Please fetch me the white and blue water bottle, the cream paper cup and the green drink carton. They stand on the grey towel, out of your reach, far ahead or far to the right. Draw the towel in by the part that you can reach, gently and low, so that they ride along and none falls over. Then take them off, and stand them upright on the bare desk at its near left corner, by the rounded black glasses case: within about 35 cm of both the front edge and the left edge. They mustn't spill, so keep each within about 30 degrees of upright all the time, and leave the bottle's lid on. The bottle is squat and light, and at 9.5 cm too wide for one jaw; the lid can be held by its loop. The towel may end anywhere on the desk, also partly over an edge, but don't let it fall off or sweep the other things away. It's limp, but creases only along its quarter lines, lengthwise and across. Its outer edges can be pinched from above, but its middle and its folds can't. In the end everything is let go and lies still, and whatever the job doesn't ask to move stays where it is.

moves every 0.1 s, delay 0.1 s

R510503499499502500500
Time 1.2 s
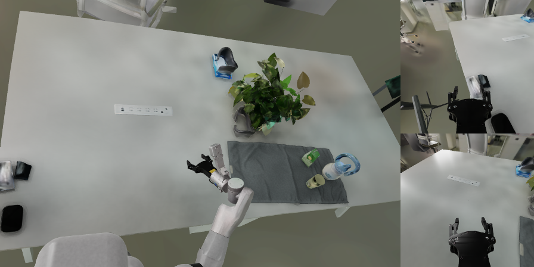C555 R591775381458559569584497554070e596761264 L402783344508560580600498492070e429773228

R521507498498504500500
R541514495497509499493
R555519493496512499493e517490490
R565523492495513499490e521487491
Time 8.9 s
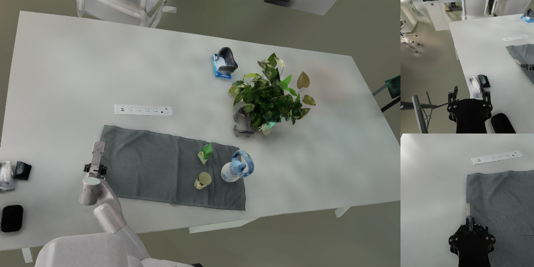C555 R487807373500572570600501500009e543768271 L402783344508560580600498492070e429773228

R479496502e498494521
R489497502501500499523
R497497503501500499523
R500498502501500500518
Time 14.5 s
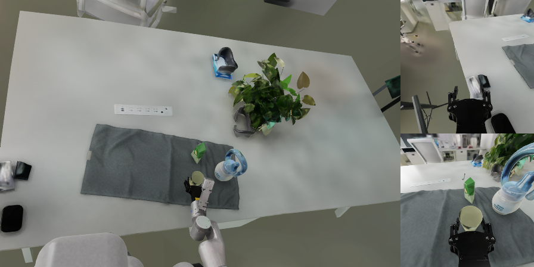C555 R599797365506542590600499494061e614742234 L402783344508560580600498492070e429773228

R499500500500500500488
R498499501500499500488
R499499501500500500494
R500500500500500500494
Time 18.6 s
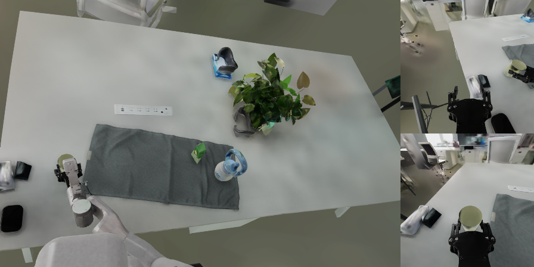C555 R462798364460543581590500544055e557770270 L402783344508560580600498492070e429773228

R500502501501500500515e503499505
R500501500500500500511e503499505
hold
hold
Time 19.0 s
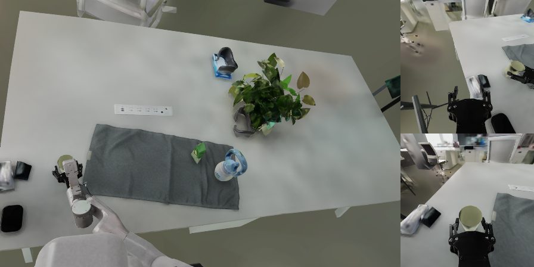C555 R462799364460542581590500544069e558770271 L402783344508560580600498492070e429773228

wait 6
R505496490
R510492479
R519491470
R527491467
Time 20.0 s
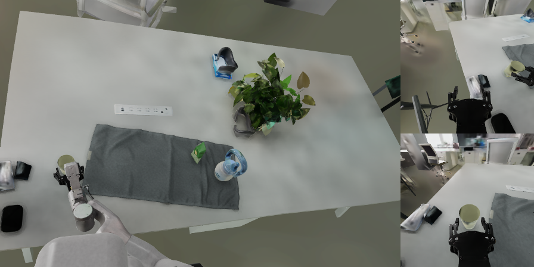C555 R466795358460542582590500544069e563770267 L402783344508560580600498492070e429773228

R539494480499505500500
R546498493499511499500e521499480
R558499507499515499500
R565498513499516500500
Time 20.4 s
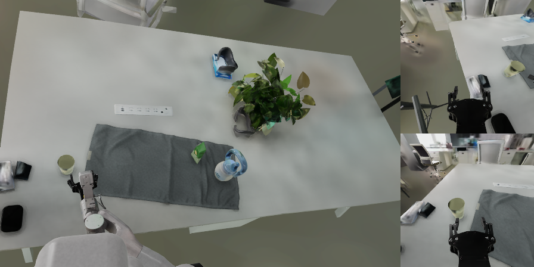C555 R485792355471542586595499532069e572770260 L402783344508560580600498492070e429773228

R571498516500517500500
R570499515500516500500
R569499515499516500500e509497479
R570498516499516500500e504498480
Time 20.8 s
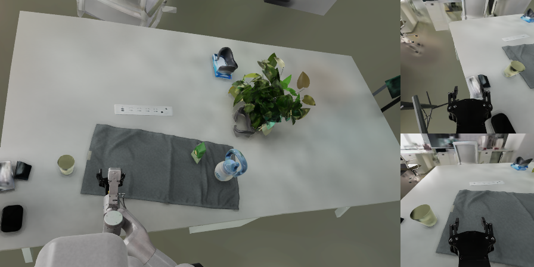C555 R513790363492542591600499509069e579769254 L402783344508560580600498492070e429773228

R569499515499517500500
R569499515500517500500
R569498515500516500500
R570498515500516500500
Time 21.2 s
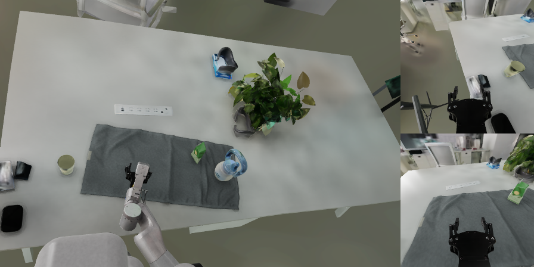C555 R541790370513542590599500485069e580768250 L402783344508560580600498492070e429773228

R570497516500517500500e494502499
R570498516499517500500e490503502
R569498516499517500500
R568496517500517500500
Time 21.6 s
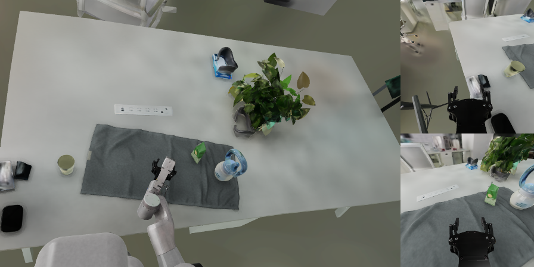C555 R569788377534543584593499462069e579768252 L402783344508560580600498492070e429773228

R561496516500515500500
R554497514500513500500
R537498509500509500500e494502511
R523498506500505500500e494502507
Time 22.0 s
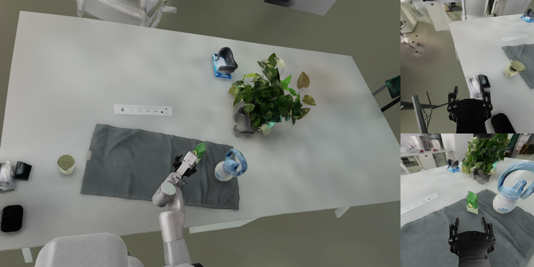C555 R590787383549542576584499446069e578769257 L402783344508560580600498492070e429773228

R508501502
R503501500
hold
hold
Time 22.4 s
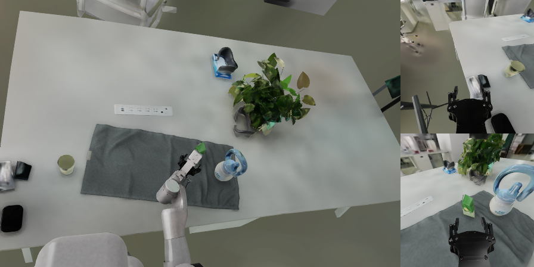C555 R592787384550542576584499445069e576769260 L402783344508560580600498492070e429773228

R502504506500505500500
R504506512500510500500
R502507523501516501500
R503508530501521501500
R503506530500515501500
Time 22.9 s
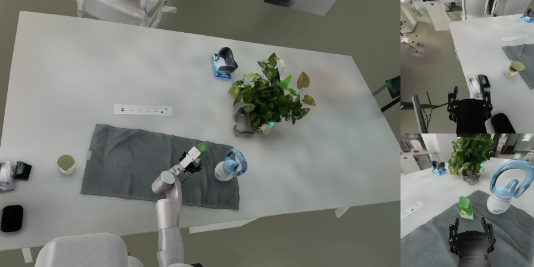C555 R595791390567542562568499427069e569769270 L402783344508560580600498492070e429773228

R507502526500508501500
R517501519501504500500
R520501517
R517500512
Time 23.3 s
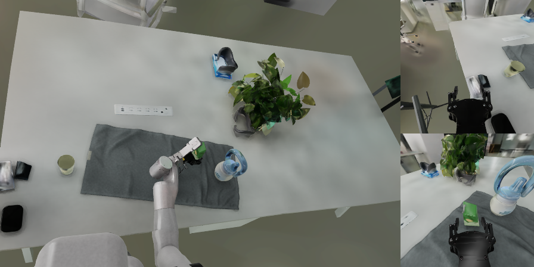C555 R600792399570542557564499423069e564766283 L402783344508560580600498492070e429773228

R512499509
R506499505500500501493
R503499502500500501493
R501499500500500500486
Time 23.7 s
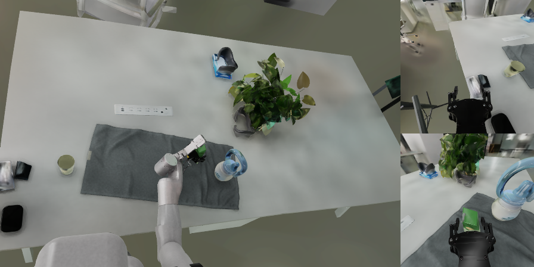C555 R603792401570543557563499423064e566765285 L402783344508560580600498492070e429773228

R500499500500500500486
R500499500500500500486
R500500500500500500486
R500500500500500500486
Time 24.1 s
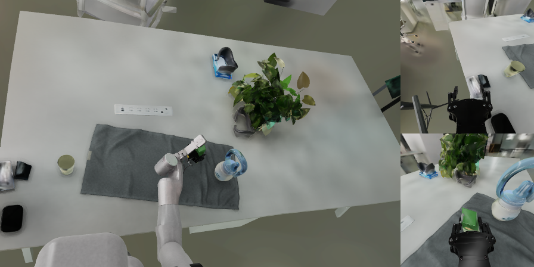C555 R603792401570543557563499423049e566765285 L402783344508560580600498492070e429773228

R500500500500500500486
R500500500500500500493
R500500500500500500493
R500489500500500500493
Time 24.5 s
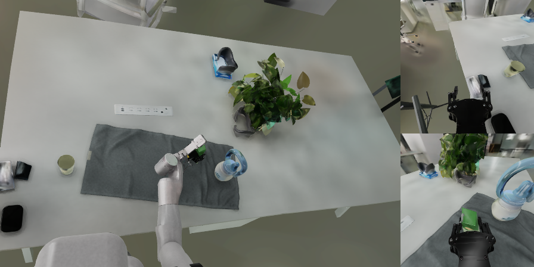C555 R603792401570543557563499423048e566765285 L402783344508560580600498492070e429773228

R500479500
R501474501
R501474501
R501484501
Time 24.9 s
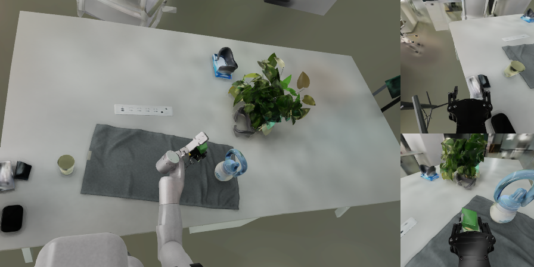C555 R602784401570543557564499423048e566765286 L402783344508560580600498492070e429773228

R501493501e495500500
Re495501499
hold
hold
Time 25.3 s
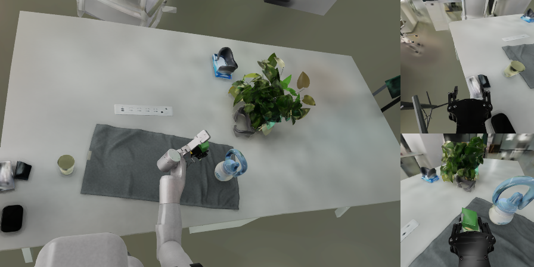C555 R603782401570543557563499423048e565765285 L402783344508560580600498492070e429773228

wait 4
R491500491500496500490
R482500483500493500490
R466504469500489500490
R454505461499486500490
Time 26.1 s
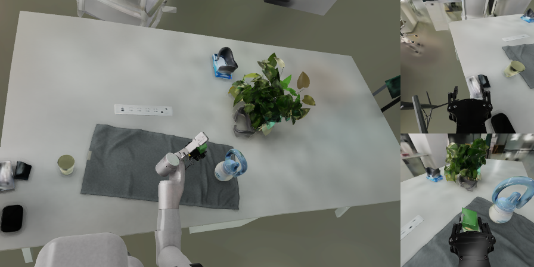C555 R596780396565542564570500429048e565767277 L402783344508560580600498492070e429773228

R446507458499486500490
R445507459499488500490
R446506464499485500490
R449505468499482500490
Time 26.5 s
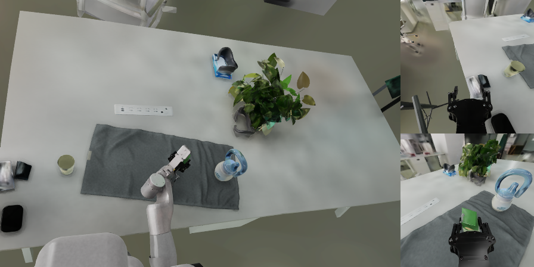C555 R574781380550542576583501444048e568770258 L402783344508560580600498492070e429773228

R450504470499477500490
R449505472498474499490
R447505471498475499490
R442504471499477499490
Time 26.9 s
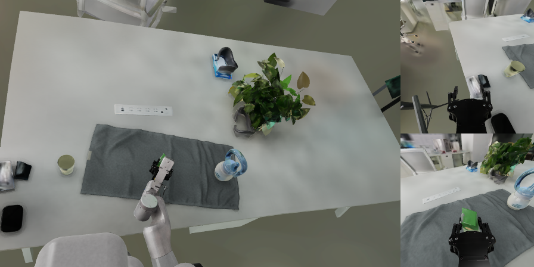C555 R553781370522542588597500476048e576768246 L402783344508560580600498492070e429773228

R439503471499478499490
R438503472499478500490
R438503472499478500490e509495491
R438502472500478499490e505497494
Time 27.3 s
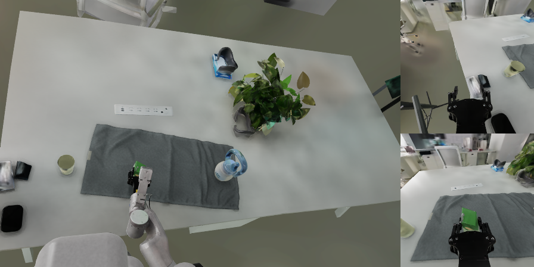C555 R527781359493542591600499508048e583766241 L402783344508560580600498492070e429773228

R438503472499479500490
R438503473499479500490
R438500475500477500490
R439499477500475500490
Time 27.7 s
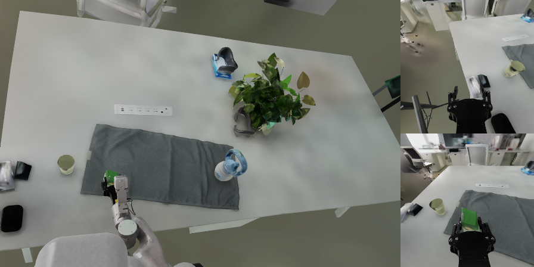C555 R502781347465543583592500539048e585765244 L402783344508560580600498492070e429773228

R444500481501475499490
R448500483501475499490
R444500485500481499490e483508523
R439499488501488500490e465513518
